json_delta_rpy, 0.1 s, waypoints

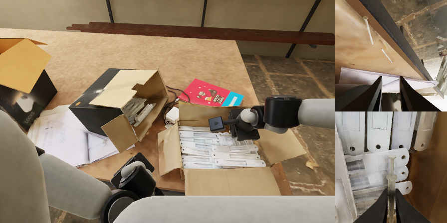R 416 -173 81, 26 1 -97, 96 5 26, 9. L 278 188 60, 33 45 -83, -79 61 2, 22. Base. Camera 65 62 553, 70 0 -71, 0 -100 0

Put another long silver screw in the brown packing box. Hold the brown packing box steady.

{"right": {"position": {"x": -1.0, "y": 0.1, "z": -1.0}, "rotation": {"roll": -0.2, "pitch": -0.4, "yaw": 0.0}, "grip": 0.00}, "left": {"position": {"x": 8.1, "y": 6.0, "z": -17.0}, "rotation": {"roll": 0.2, "pitch": -1.5, "yaw": 3.6}, "grip": 0.26}}
